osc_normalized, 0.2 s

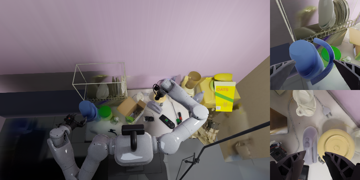R 456 -239 180, 10 19 -98, 76 -65 -5, 40. L 257 405 302, 76 -29 -58, -38 -92 -3, 79. Camera -144 -5 1381, 50 -2 -87, -4 -100 0

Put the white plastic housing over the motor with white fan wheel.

[-0.060, 0.018, -0.090, -0.110, 0.044, 0.046, -0.01, 0.000, 0.000, 0.000, 0.000, 0.000, 0.000, -1.00]
